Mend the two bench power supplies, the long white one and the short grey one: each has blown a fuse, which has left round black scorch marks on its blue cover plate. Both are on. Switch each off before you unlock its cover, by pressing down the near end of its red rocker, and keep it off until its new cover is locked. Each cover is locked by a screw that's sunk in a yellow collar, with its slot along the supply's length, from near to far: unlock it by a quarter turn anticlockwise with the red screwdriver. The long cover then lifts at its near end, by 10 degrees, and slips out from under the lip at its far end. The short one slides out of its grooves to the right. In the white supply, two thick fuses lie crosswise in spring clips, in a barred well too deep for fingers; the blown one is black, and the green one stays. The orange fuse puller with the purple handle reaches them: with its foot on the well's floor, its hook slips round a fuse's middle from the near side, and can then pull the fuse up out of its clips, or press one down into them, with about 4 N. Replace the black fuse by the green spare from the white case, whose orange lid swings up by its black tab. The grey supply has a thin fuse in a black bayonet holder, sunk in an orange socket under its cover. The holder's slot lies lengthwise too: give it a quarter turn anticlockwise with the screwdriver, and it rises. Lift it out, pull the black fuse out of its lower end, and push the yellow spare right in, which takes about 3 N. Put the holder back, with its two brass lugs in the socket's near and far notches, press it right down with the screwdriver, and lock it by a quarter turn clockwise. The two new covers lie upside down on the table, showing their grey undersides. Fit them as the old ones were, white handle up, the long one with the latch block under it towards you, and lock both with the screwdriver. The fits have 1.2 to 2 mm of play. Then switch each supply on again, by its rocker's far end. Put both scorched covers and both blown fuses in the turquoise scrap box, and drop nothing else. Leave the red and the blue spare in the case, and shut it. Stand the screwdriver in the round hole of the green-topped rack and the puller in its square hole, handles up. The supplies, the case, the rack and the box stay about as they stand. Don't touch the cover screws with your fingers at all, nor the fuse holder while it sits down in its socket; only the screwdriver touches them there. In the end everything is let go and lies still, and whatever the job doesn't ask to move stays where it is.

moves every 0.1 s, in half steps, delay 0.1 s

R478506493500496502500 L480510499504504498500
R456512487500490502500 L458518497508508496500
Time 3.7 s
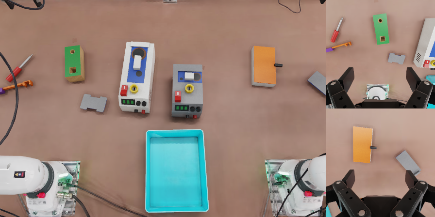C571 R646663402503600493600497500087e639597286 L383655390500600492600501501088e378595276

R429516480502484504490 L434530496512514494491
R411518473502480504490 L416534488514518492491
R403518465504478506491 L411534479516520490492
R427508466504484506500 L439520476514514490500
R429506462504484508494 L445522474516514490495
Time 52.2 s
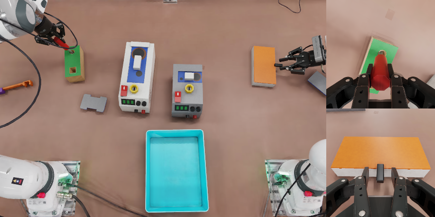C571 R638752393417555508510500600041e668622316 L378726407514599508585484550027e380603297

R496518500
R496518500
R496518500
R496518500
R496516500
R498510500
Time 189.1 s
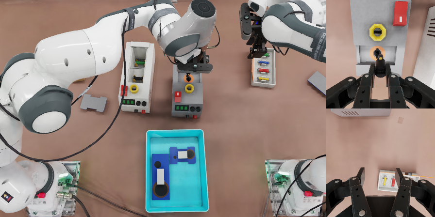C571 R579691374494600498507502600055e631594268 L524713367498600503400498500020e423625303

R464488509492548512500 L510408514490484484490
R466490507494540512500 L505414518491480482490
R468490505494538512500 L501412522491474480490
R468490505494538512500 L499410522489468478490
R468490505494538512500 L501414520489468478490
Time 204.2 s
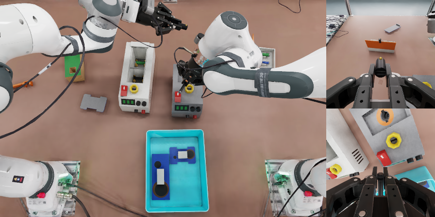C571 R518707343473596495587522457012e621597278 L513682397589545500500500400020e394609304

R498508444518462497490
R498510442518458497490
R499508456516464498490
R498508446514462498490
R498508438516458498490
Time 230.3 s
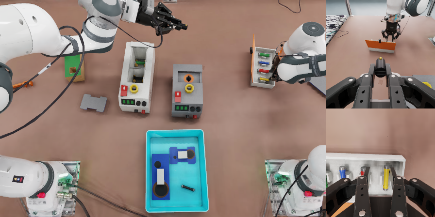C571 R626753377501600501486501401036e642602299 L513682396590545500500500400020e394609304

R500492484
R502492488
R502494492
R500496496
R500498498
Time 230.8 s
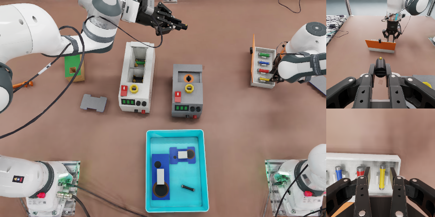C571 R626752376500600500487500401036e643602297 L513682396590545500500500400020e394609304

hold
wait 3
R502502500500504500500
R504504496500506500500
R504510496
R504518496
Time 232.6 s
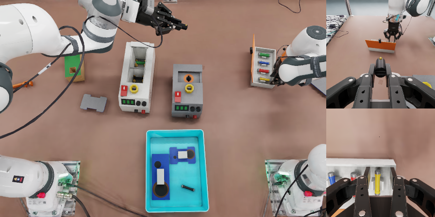C571 R627754373499600498485498401036e643602298 L513682396590545500500500400020e394609304

R492538514
R492538514
R492538514
R492538514
R492538514
R492538514
R492538514
R492538514504502500463
R492538514504502500463
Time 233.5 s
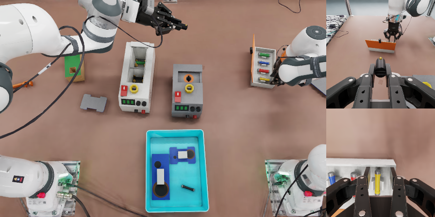C571 R627754373500600499485499401035e643602298 L513682396590545500500500400020e394609304

R492536512502502500465e507520536
R492536512502502500481
R492532512
R494526514
R494524516
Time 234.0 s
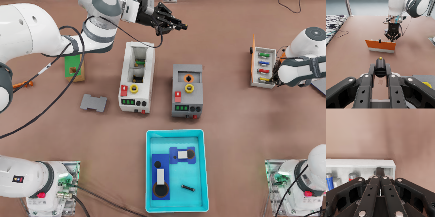C571 R627756373499600498485498401000e643603299 L513682396590545500500500400020e394609304

R494520514
R494516514
R496510510
R496510508
R498510504
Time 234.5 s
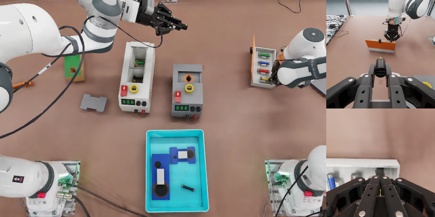C571 R627757375500600500485500401000e643604301 L513682396590545500500500400020e394609304

R496510500
R496510500
R496510500
R496510500
R496510500
R496510500
R496510500
R496510500
R496510500500500500536
R496510500500500502536
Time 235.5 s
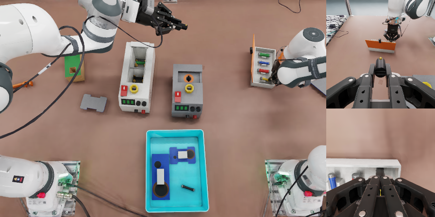C571 R627757375500600500485500401001e643604301 L513682396590545500500500400020e394609304

R496510498500502502535
R496510498498502502523
R500502500500502500511
R502496500
R504492500
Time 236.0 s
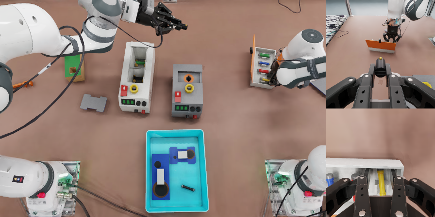C571 R626760375499600500484500401036e644605303 L513682396590545500500500400020e394609304

R504492500
R504492500
R504492500
R504492500
R504492500
R504478498
R504464498
R502450496
R500442492
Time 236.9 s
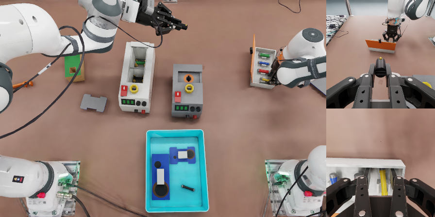C571 R626758376500600501484501401036e644604302 L513682396590545500500500400020e394609304

R496452490
R498468486
R500484484
R501496482496498506500
R501500482496496506500
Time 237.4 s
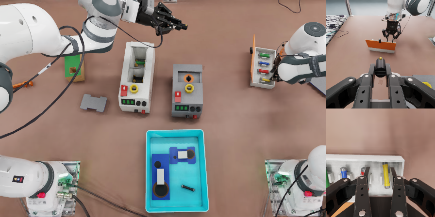C571 R626751377502600502483502401036e642601297 L513682396590545500500500400020e394609304

R499500482496496506500
R498498484
R500496488
R500496494
R500494498
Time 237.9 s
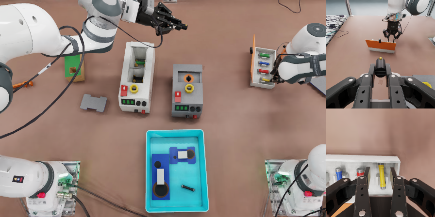C571 R626752375499600500484500401036e642601297 L513682396590545500500500400020e394609304

hold
hold
hold
hold
hold
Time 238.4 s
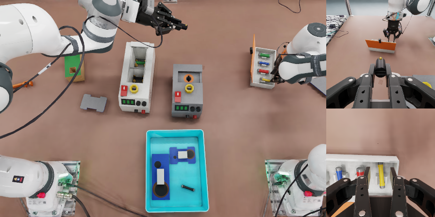C571 R626751374500600500485500401036e642601296 L513682396590545500500500400020e394609304

hold
R500504498500502500500
R500504496
R500512496
R500518498
R500522500
R500528504
R500532508
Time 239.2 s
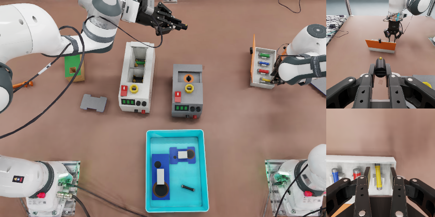C571 R627752373500600499485499401036e642601296 L513682396590545500500500400020e394609304

R500536510
R498536512
R496538514
R494540514
R494538516
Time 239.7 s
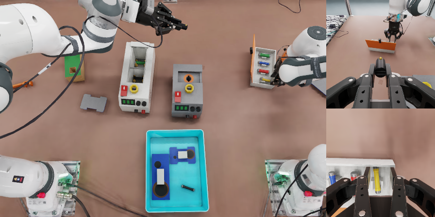C571 R627754372499600499485499401036e642601297 L513682396590545500500500400020e394609304

R492536516
R492534516
R492536516
R492536516
R492536516
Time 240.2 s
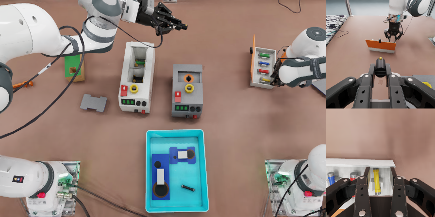C571 R627754372500600499485499401037e643602297 L513682396590545500500500400020e394609304

R492536516
R492536516
R492536516
R492536516
R492536516502504502463
R492536516502504502463
R500500500500500500500
R500500500500500500515
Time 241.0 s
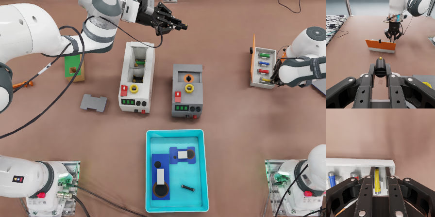C571 R627754372500600499485499401004e642601297 L513682396590545500500500400020e394609304

R500500500500500500530
R500500500500500500534
R500500500500500500522
R500500500500500500510
hold
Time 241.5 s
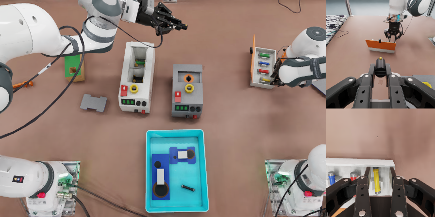C571 R627754372500600499485499401035e642601297 L513682396590545500500500400020e394609304

hold
R500494500500500500464
R500488500500500500464
R500474500500500500467
R502462502500500500483
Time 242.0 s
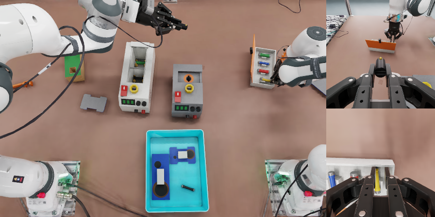C571 R627753372499600499485498401002e642601295 L513682396590545500500500400020e394609304

R502432502
R504408502
R506384502
R506368502
R502362504
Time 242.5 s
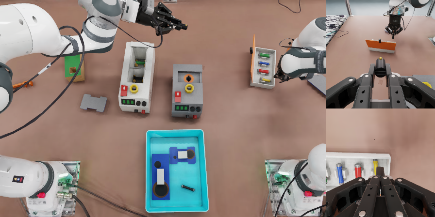C571 R627738371498600497485497401000e637597284 L513682396590545500500500400020e394609304

R498360508
R463374519502502504500
R431388530502502510500
R407418537502502514500
R399446539502502516500
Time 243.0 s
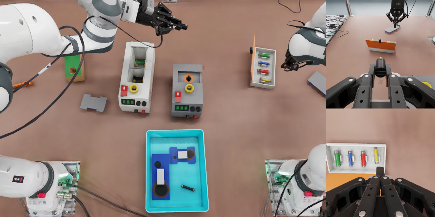C571 R620716372496600499484498401000e631594268 L513682396590545500500500400020e394609304

R401464541500504516500
R427480534498506512500
R427482538498508512500
R419484542498510514500
R405482547495510518500
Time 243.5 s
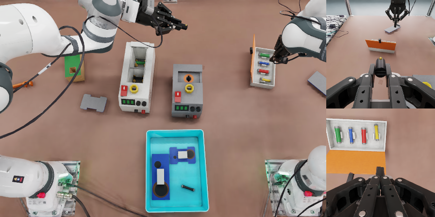C571 R606709375489599500485498401000e630594267 L513682396590545500500500400020e394609304

R421488544496508514500
R419488546496508514500
R413488547494510516500
R403486549493510518500
R421490546494510516500
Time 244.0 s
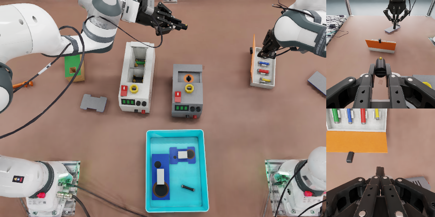C571 R592705378481598500484497401000e630594270 L513682396590545500500500400020e394609304

R419488546494510516500
R415488548494510516500
R403484549493510518500
R419488546496510514500
R417488546494510514500
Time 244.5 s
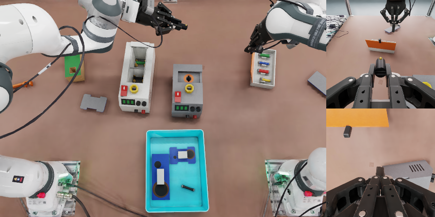C571 R578702382474596499482495402000e630595276 L513682396590545500500500400020e394609304

R413488549494510516500
R400484553493510518500
R419490548496510516500
R417490550496510516500
R412490551496512516500
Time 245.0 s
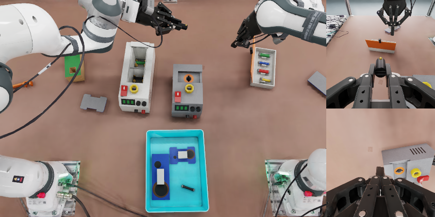C571 R566698384468595499482493402000e630596280 L513682396590545500500500400020e394609304

R400486557495512518500
R418492554496512516500
R418490552496510514500
R422490552496510512500
R422488552498510512500
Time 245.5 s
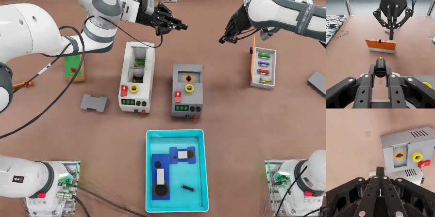C571 R553694387461592498481490402000e630597286 L513682396590545500500500400020e394609304

R441494546498510508500
R449498545498510506500
R457500543498510504500
R459500543498510502500
R461502543498508502500
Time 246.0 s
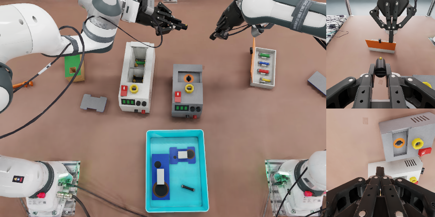C571 R543690388457590498481489403000e629599289 L513682396590545500500500400020e394609304

R467504543498508500500
R471506543498508498500
R475508541498508498500
R475508539498508498500
R477510539498508498500
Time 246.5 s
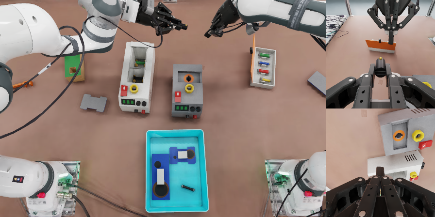C571 R538688389456590498480488403000e629599291 L513682396590545500500500400020e394609304

R483512540498506496500
R489514538498506496500
R493516538498506498500
R495518536498508498500
R497518536498508498500
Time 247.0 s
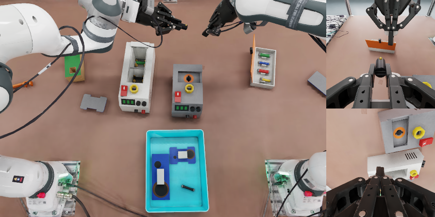C571 R537687389456590499480489403000e628600292 L513682396590545500500500400020e394609304

R497516536498508498500
R495516532498506498500
R495516526
R496514516
R498510508
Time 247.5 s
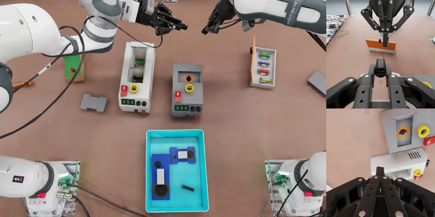C571 R536689393457590499477488403000e629602296 L513682396590545500500500400020e394609304

hold
hold
R504494496
R504496496
R506496496
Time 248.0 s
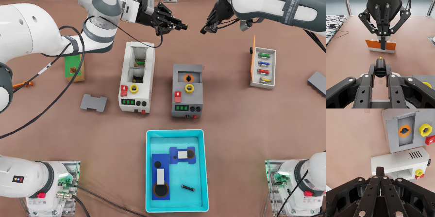C571 R535690394456590498477487403000e628602298 L513682396590545500500500400020e394609304

R508496496
R506498496
R506496494
R506498494
R506498494
R506502494
R506504492
R504506494
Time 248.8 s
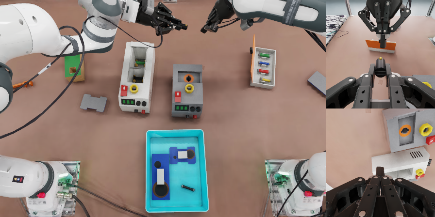C571 R536689394457590499477488403000e628602297 L513682396590545500500500400020e394609304

R502504496
hold
hold
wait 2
R522498495500500498500
R546498491500500496500
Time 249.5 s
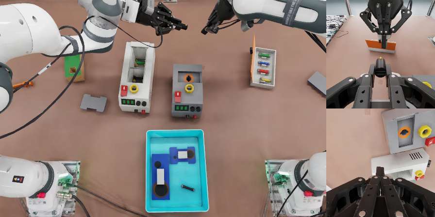C571 R537690394457590499477488403000e629601296 L513682396590545500500500400020e394609304

R572498484500498492514
R593498477500496490506
R601496471500494490505
R579496472500494494493
R575500470500494496500
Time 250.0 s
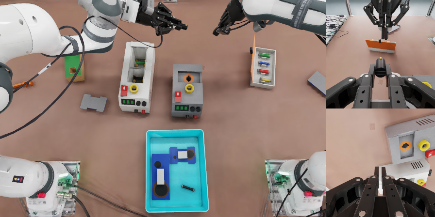C571 R552690392464593501475491404006e630599290 L513682396590545500500500400020e394609304

R575504468500492496500
R583508466498492496500
R565504472498492498500
R565510472498492498508
R567516472498492498508
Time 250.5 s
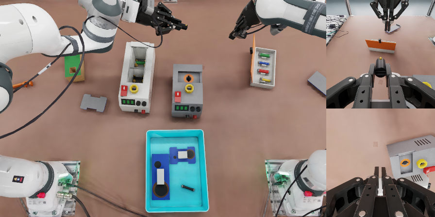C571 R566692389470595501475494403006e631596282 L513682396590545500500500400020e394609304

R577524470498492498508
R559518474498494500500
R559522474500494500500
R559526474500492498500
R567534474500492498500
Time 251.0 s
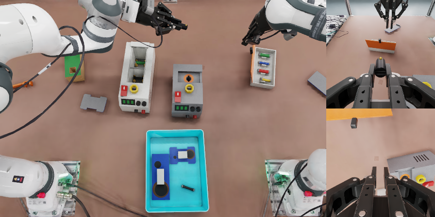C571 R578697386475597500476494403014e631595277 L513682396590545500500500400020e394609304

R553526482502492500500
R554534486502494498505
R556540486504494498505
R564548484504492496505
R552538488504492498500
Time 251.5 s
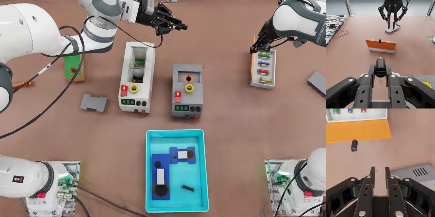C571 R591705382478598500476494403019e631595275 L513682396590545500500500400020e394609304

R554542488504492496500
R558544490504492494500
R566554488504492494500
R554542490502492494500
R554548490502490494500
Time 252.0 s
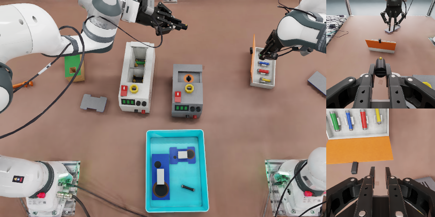C571 R602714379481598500476496403019e632595274 L513682396590545500500500400020e394609304

R556552492502490494500
R562564492502490492500
R548554495502490494500
R548560497502490494505
R546566499500490496505
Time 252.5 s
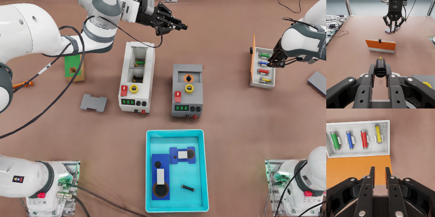C571 R612722376486599501477498403020e633595275 L513682396590545500500500400020e394609304

R554578500500490496500
R542568503500490498500
R542574503500490498500
R542578503498490498500
R542580503498490496500
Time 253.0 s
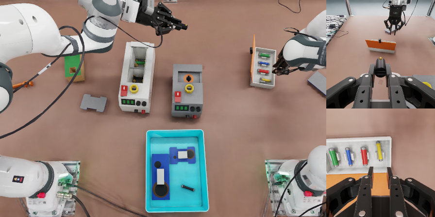C571 R622733374490599502478500403025e635595280 L513682396590545500500500400020e394609304

R530566505498492498500
R518564509498492500500
R506560510500494502500
R502558510500494502500
R502556510
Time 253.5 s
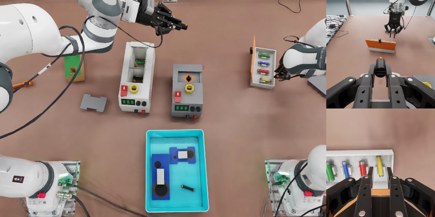C571 R626742373492600502479500402025e638597286 L513682396590545500500500400020e394609304

R502552510
R500540510
R496536510
R494532512
R494534512
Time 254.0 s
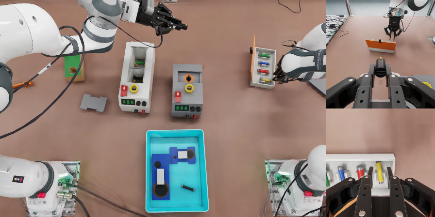C571 R627747373491600502481500402025e640599291 L513682396590545500500500400020e394609304

R494536512
R494536512
R492532512
R492526512
R492520512
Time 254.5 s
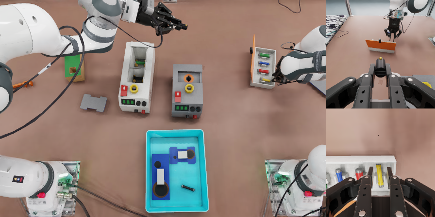C571 R627750373492600502481500402025e641600293 L513682396590545500500500400020e394609304

R492518512
R492516512
R492516512
R492516512
R492512512
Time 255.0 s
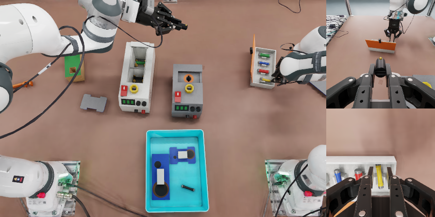C571 R627752373491600502481500402025e642600295 L513682396590545500500500400020e394609304

R494508510
R498502508
hold
R500496500
R502496496
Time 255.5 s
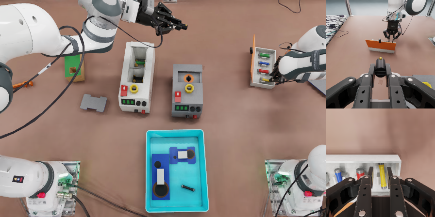C571 R626753375490600501481500402025e642602297 L513682396590545500500500400020e394609304

R502496494
R502496494
R502496494
R502496494
R502496494
R502496494
R502496494
R502496494
R502496494
R502496494
R500496496
R500496496
R500496498
R500496498
hold
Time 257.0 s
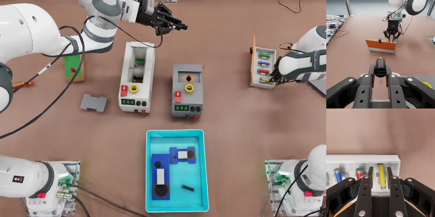C571 R626753375491600501481500402025e642601297 L513682396590545500500500400020e394609304

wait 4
R500506500
R498512500
R498518500
R498522502
R498526504
